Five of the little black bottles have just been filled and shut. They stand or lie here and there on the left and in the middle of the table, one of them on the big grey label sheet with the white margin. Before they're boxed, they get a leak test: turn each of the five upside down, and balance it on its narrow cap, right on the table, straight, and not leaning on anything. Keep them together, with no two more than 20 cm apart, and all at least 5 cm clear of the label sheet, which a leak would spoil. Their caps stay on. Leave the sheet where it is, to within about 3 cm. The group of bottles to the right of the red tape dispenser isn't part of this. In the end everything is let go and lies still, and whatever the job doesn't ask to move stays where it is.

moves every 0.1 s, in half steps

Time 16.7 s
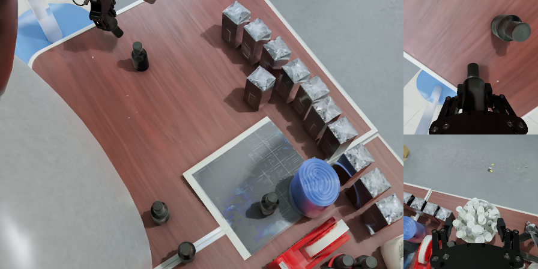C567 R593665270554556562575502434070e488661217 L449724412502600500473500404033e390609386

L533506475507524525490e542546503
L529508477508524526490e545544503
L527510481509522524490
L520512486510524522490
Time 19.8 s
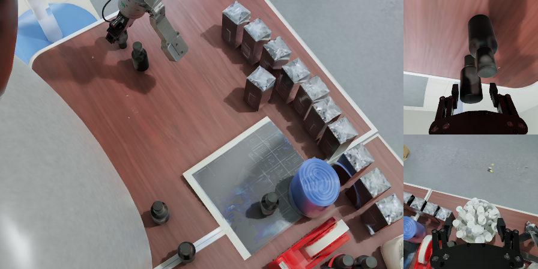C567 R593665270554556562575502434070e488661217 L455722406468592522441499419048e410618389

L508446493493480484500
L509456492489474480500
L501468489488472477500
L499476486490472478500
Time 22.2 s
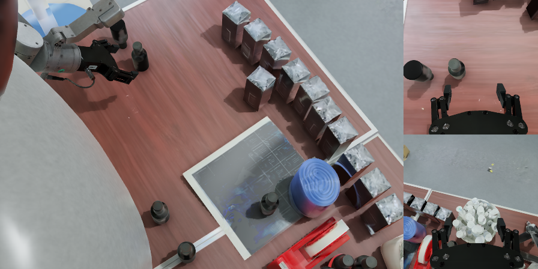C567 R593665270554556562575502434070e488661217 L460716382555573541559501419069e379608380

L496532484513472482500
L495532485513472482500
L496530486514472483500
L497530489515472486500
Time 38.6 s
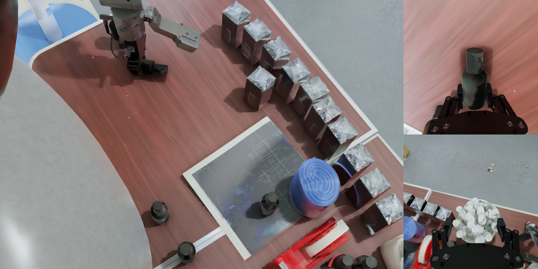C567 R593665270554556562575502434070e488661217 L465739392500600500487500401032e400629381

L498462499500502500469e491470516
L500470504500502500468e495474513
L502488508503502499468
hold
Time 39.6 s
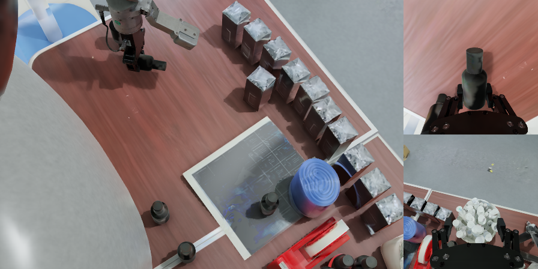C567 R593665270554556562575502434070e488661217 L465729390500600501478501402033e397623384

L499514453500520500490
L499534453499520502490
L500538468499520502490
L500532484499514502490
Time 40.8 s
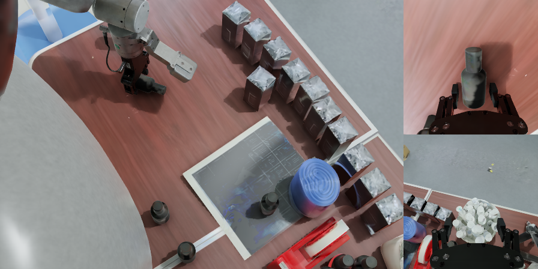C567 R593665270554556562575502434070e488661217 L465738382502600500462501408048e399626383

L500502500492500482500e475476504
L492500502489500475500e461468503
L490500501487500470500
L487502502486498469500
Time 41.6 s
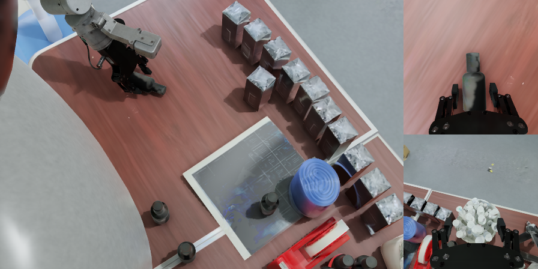C567 R593665270554556562575502434070e488661217 L467737382547586481462501408048e387618382

L487506502486500471500
L491506499486500469500
L495506501486498469500
L491508499486500469500
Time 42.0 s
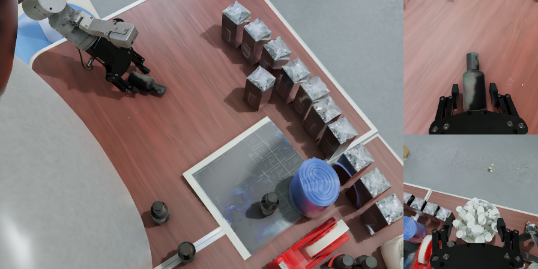C567 R593665270554556562575502434070e488661217 L466737382567569473461501408048e387623379

L496508500486500469500
L496510500486498469500
L498508499487498467500
L497510498489498475500
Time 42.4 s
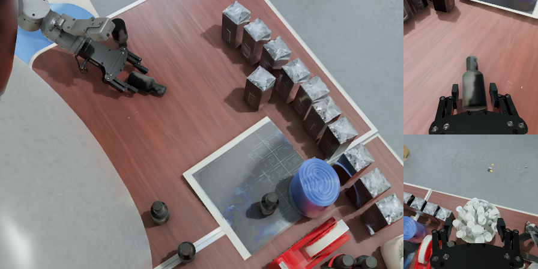C567 R593665270554556562575502434070e488661217 L465737382581548466461500408048e392636372

L500510500490498481500
L503504502495500488460
L506504501499498497460
L503500502500500500465
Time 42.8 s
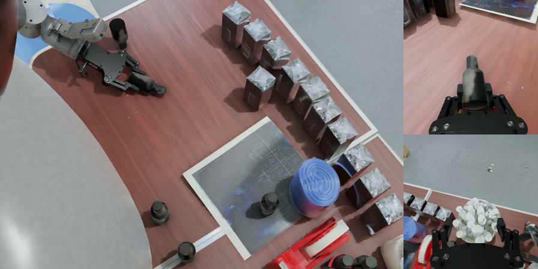C567 R593665270554556562575502434070e488661217 L465738382584541465462500408033e397643368

L500500500500500500468
L502500501501500498468
L502500501501500498468
L502480501501500503490
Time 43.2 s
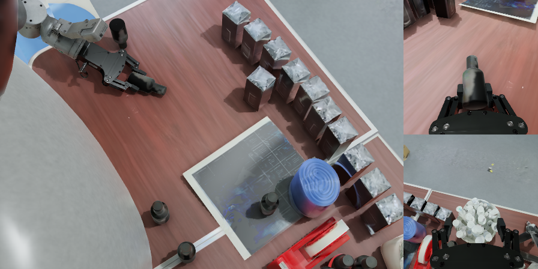C567 R593665270554556562575502434070e488661217 L465738382584541465462500408033e398643368

L500460500503502506490
L490470497502504504490
L491490495e485492498
L498500496e493506492
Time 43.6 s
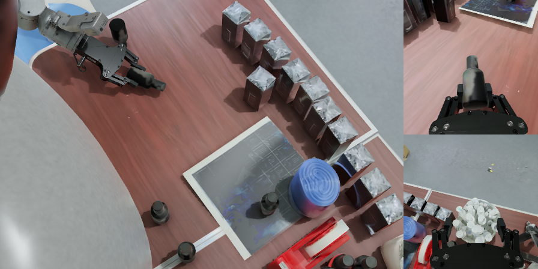C567 R593665270554556562575502434070e488661217 L465733382583544465461501408033e391636372

hold
hold
L498502496
hold
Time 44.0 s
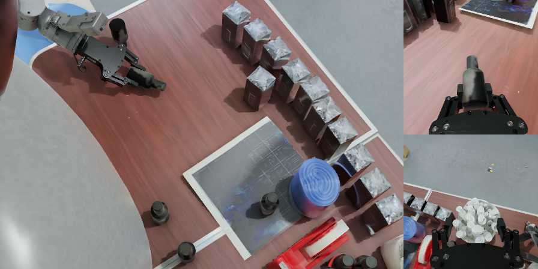C567 R593665270554556562575502434070e488661217 L465733382583543465461501408033e390634372

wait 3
L499476502505506515490
L499452502512512528490
L497442510517516531490
L499452509516516532490
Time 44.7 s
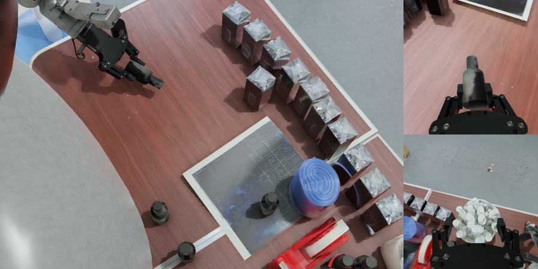C567 R593665270554556562575502434070e488661217 L465727382572559464455500411033e385621379

L506462517517514531490
L510472522521514528490
L514480524521516528490
L517484523519516527490
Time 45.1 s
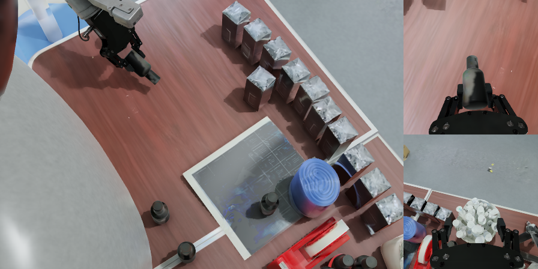C567 R593665270554556562575502434070e488661217 L465723385550579466445499416033e384611383

L520486525520514525490
L520488525523514525490
L522490522523514525490
L520492521523514525490
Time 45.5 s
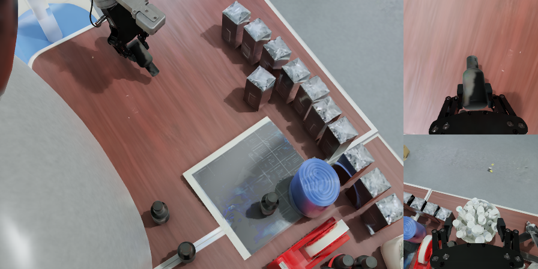C567 R593665270554556562575502434070e488661217 L466722392526594478436500423033e389613385

L521494519523514525490
L520494518524514523490
L520494518522514522490
L517496519524514523490
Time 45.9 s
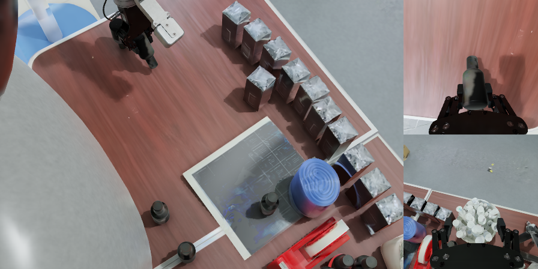C567 R593665270554556562575502434070e488661217 L468722396507599492429500430033e395617386

L518500517527514522490
L516502512525514521490
L514506503525514521490
L508510502528514520490
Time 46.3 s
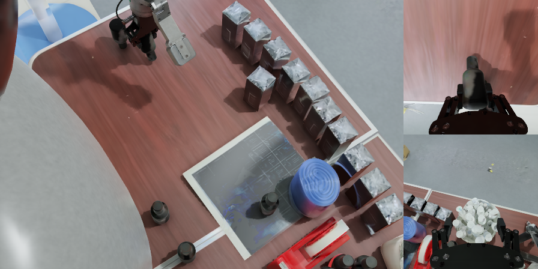C567 R593665270554556562575502434070e488661217 L469723400488598515422500438033e406622386

L506512497528516520490
L504512498528516520490
L506512497520510514490
L504512498513506510490e539498504
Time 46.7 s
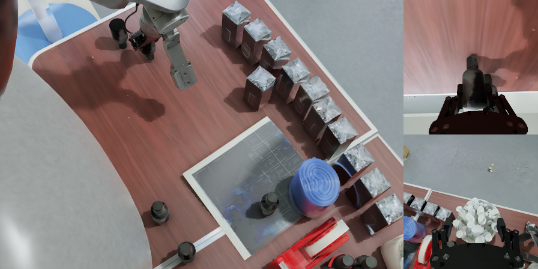C567 R593665270554556562575502434070e488661217 L469726399478592533416500445033e415625386

L502510501507504504490e528490507
L505508503
L501504505
hold
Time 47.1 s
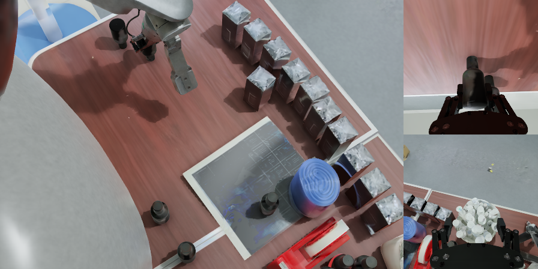C567 R593665270554556562575502434070e488661217 L470727400478591535416500446033e418624386

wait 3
L498504499
L498506499
L500500500
hold
L500498500
L498496499
hold
hold
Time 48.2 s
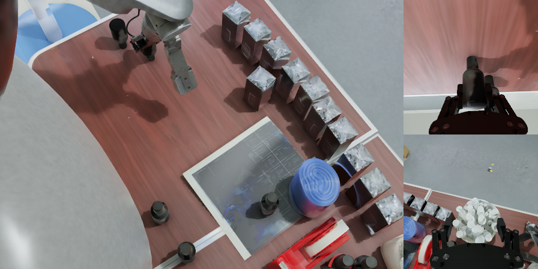C567 R593665270554556562575502434070e488661217 L470727400478591535416500446033e418624387

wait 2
L500498500500500500517
L500498500500500500517
L500500500500500500514
hold
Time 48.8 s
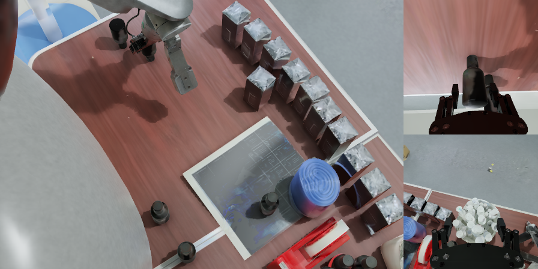C567 R593665270554556562575502434070e488661217 L470726400478591535416500446048e418624387

hold
hold
L502480497
L503458495
L509446468495500497500
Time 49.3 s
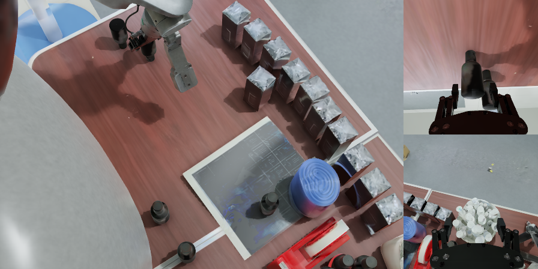C567 R593665270554556562575502434070e488661217 L470721398478591534416500446048e417622388

L510444441491502492500e493460517
L510468430485504489500e490470513
L507488435485504489500
L501500429483502490500
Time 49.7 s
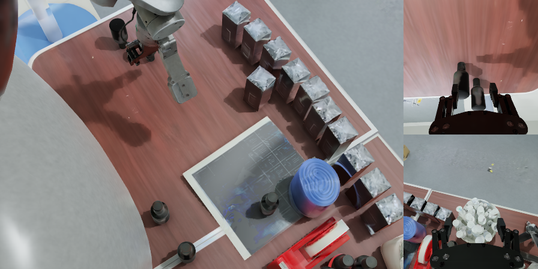C567 R593665270554556562575502434070e488661217 L472716383485596525415500448048e415617390

L499502453488502493500
L498506455488502493500
L502508436483502490500e487500499
L499510426481502489500e483504497
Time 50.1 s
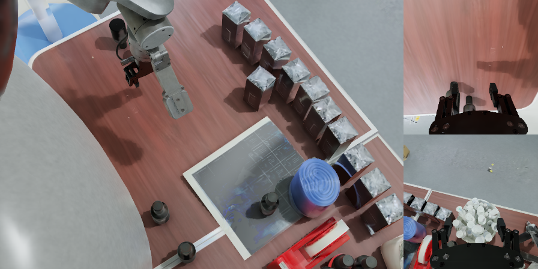C567 R593665270554556562575502434070e488661217 L472717372492599514414500449048e411618389

L498506455490502494500
L497508452488502493522
L502510436483502490522
L497514425480502491514
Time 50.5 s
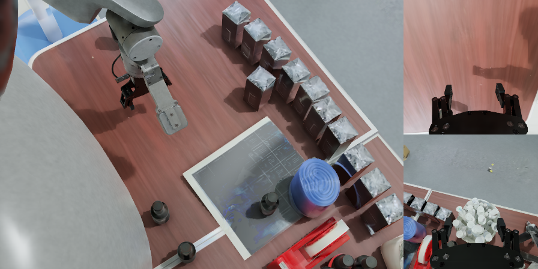C567 R593665270554556562575502434070e488661217 L472719360498600504413500450068e408620388

L499510453488502493500
L497510452487502495500
L500510436483502490500
L500512428481502489500
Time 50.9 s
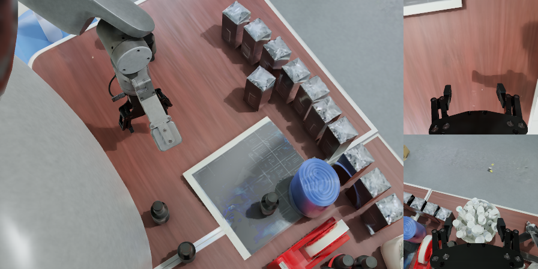C567 R593665270554556562575502434070e488661217 L473721348505600493413501451069e405623386

L497514429476502489500
L498514427473504487500
L495510456482502492500
L496508463482500492500
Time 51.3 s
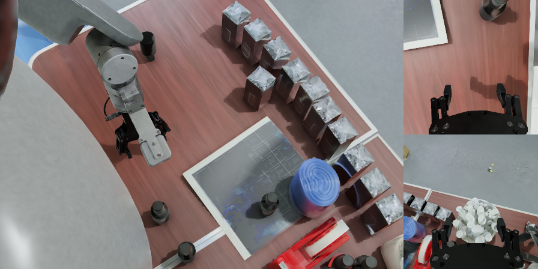C567 R593665270554556562575502434070e488661217 L473723336513596477412500453069e401624384

L503508455475502488500
L498512455471502486500
L499510462471502486500
L495510469472502489500
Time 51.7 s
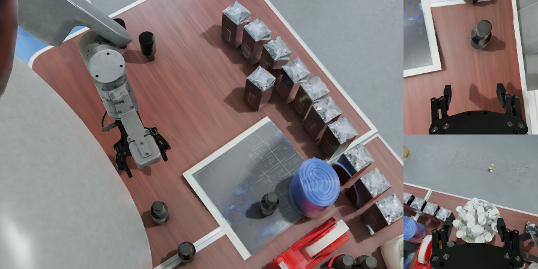C567 R593665270554556562575502434070e488661217 L473725326522587456410500456069e397624383

L498508476473502487500
L499508481471502486500
L500506484470502488500
L501506487472502489500
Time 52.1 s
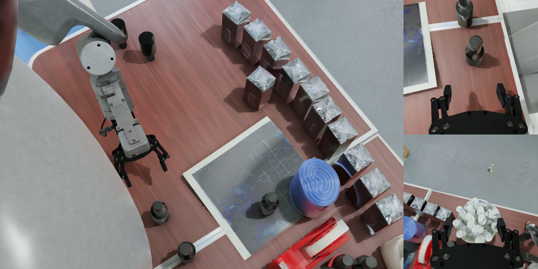C567 R593665270554556562575502434070e488661217 L473725321529573438409500458069e396626381

L502506485470502488500e498526483
L502506488470502488500e502532480
L502506488470502488500
L504506489470502488500
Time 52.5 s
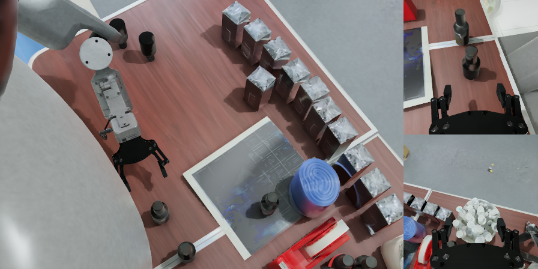C567 R593665270554556562575502434070e488661217 L473725318533554423408500461069e398632378

L506506490472502489500
L508508491475502491500
L508508491482500492500
L506506494491500495500
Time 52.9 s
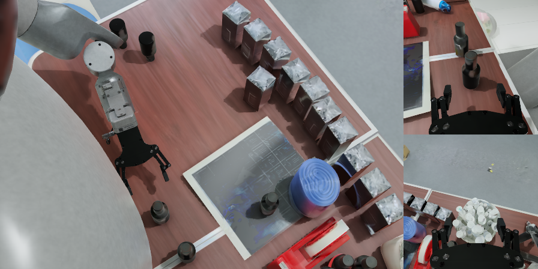C567 R593665270554556562575502434070e488661217 L474727317535539415408500462069e402639374

L502502497
hold
L503498499
L503498499
L503498499
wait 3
L510512487
L517524470
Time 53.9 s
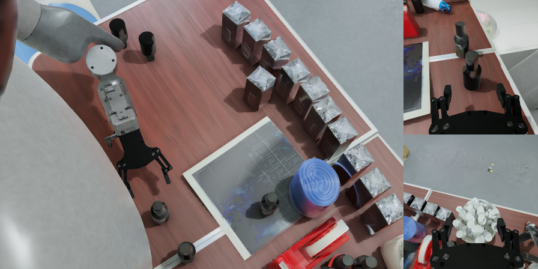C567 R593665270554556562575502434070e488661217 L476728315536538415408501462069e404641373

L519526458
L514526460
L506516473
L504512481499500502487
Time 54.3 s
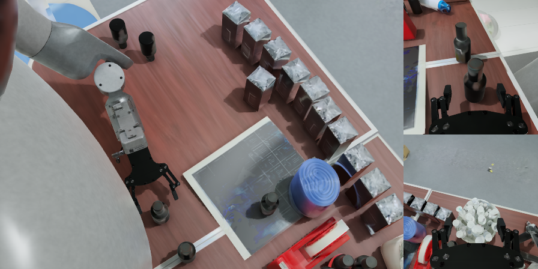C567 R593665270554556562575502434070e488661217 L479732309536538415408501462067e407645369

L504514481499500502487
L504510481500500500491
L501508487
L498506492502500501460
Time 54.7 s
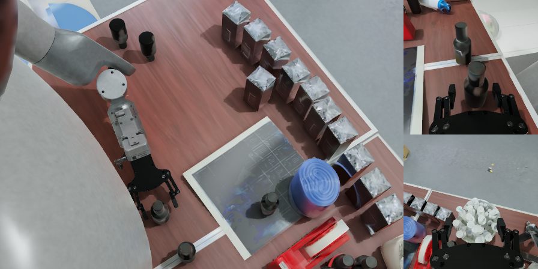C567 R593665270554556562575502434070e488661217 L480734306536538415408501461050e408646368

L496504495501500503460
L495500497499500502460
L496502500500502500469
L496502500500502500468
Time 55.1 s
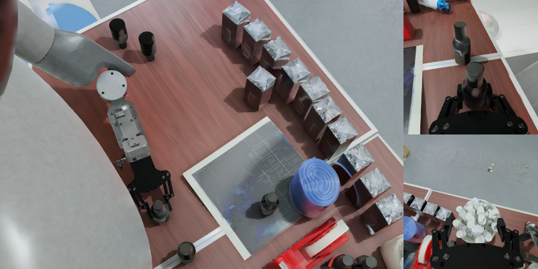C567 R593665270554556562575502434070e488661217 L480734306536538415408500462033e408646368

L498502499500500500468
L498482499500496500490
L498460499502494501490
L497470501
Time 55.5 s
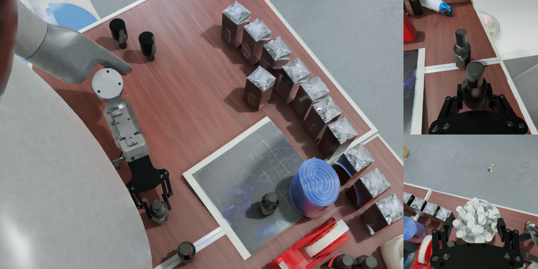C567 R593665270554556562575502434070e488661217 L479730305537539416409500459033e405644370

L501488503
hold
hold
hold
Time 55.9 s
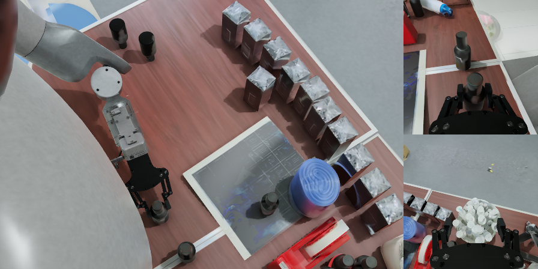C567 R593665270554556562575502434070e488661217 L480729305538539416409500459033e405643370

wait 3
L500500500500500500517
L500500500500500500517
L500500500500500500514
hold
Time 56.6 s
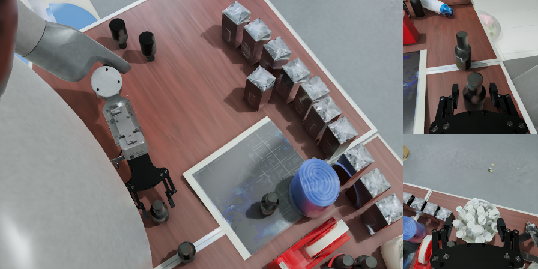C567 R593665270554556562575502434070e488661217 L480729305538539416409500459048e405643370

hold
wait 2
L500510500
L500522500498502499500
L499522497
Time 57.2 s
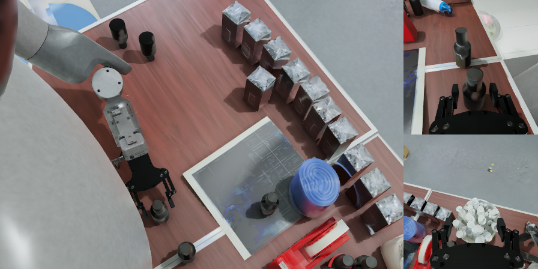C567 R593665270554556562575502434070e488661217 L479731306537538415408501460048e406645369

L501518498500504500500
L499514497
L501510498
L499506497499502502460
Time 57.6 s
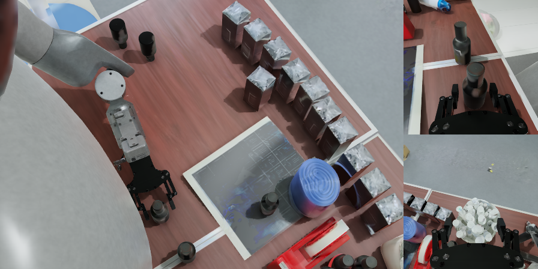C567 R593665270554556562575502434070e488661217 L479734306536538415408500461041e408646368

L499502497499502502460
L501500498500500500465
L501500498500500500468
L499500497500500500468
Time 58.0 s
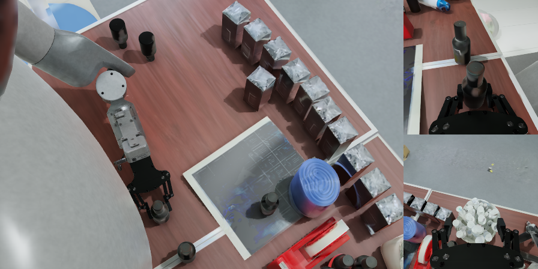C567 R593665270554556562575502434070e488661217 L480734306536538415408500461033e408646368

L498500499500500500468
L500480500500498500490
L500460500500494500490
L501470503
L499490502
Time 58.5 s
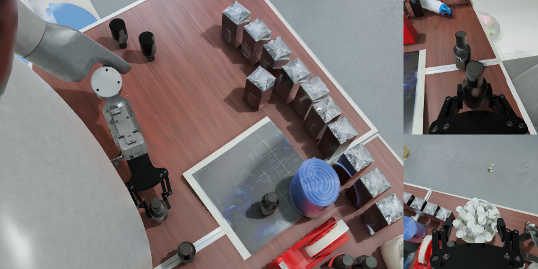C567 R593665270554556562575502434070e488661217 L479729305537538416409500460033e405643370

hold
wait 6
L508476507502484501490
L514454512503468502490
L513460521505466503490
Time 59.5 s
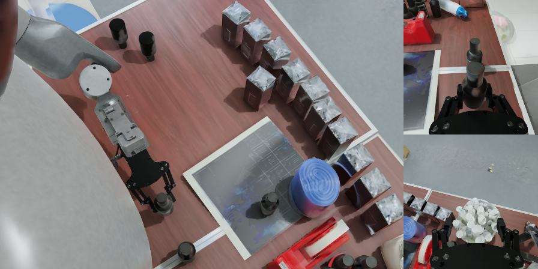C567 R593665270554556562575502434070e488661217 L482724307548540422415501448033e399640372

L517474526506466506490
L525484528506466506490
L524490527508466507490
L521494533507466511490
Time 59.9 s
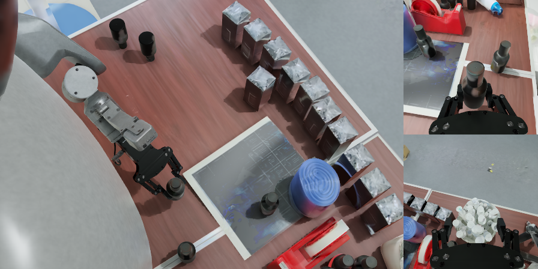C567 R593665270554556562575502434070e488661217 L488721315566548442434500425033e391634374

L514496536508468514490
L508496539510468515490
L502496540512470516490
L495496541510472519490
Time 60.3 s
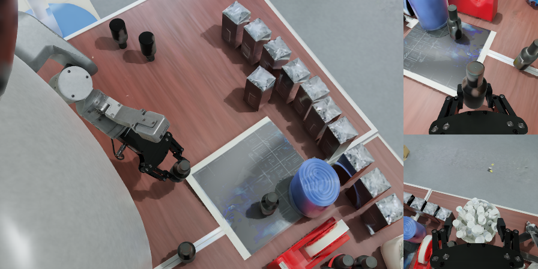C567 R593665270554556562575502434070e488661217 L490721323571558461452501412033e388631374

L492496539509474521490
L487496539510476522490
L485496538509476524490e486492497
L483498538509478528490e490496497
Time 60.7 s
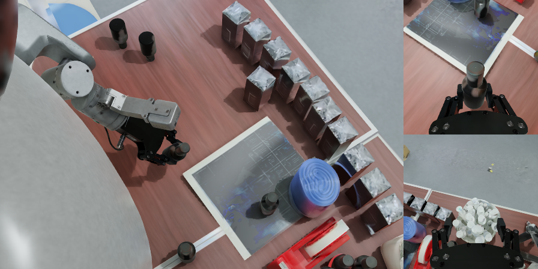C567 R593665270554556562575502434070e488661217 L487721334563575482472500404033e385628375

L481498537506480529490
L484496537506482529490
L483498538508484530490
L484498532506486529490
